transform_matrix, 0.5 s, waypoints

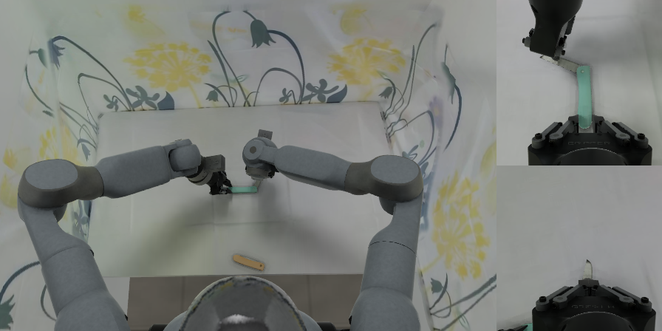R 537 -66 13, 22 -6 -97, -23 -97 1, 0. L 485 34 17, 5 -43 -90, -100 -2 -5, 19. Camera 18 3 1237, 41 -2 -91, -1 -100 2
right matrix: 0.949 -0.230 0.215 0.537 -0.221 -0.973 -0.064 -0.066 0.224 0.013 -0.974 0.013; gripper: 0.000
left matrix: -0.008 -0.999 0.053 0.485 -0.905 -0.015 -0.425 0.034 0.426 -0.052 -0.903 0.017; gripper: 0.019

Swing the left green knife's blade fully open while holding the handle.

right matrix: 0.823 -0.547 0.153 0.522 -0.539 -0.837 -0.097 -0.086 0.181 -0.002 -0.984 0.013
left matrix: -0.006 -0.999 0.052 0.484 -0.904 -0.017 -0.428 0.035 0.428 -0.050 -0.902 0.016; gripper: 0.000
